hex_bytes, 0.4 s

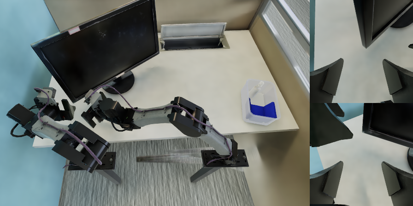R -293 750 397, -87 23 43, 44 2 90, 86. L -411 730 405, 11 41 90, 99 -3 -10, 87. Camera 870, 1 86 51, 100 -2 0

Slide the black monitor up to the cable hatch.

81786E7447BF7C782A0008007FF7FB7F280E7FF000
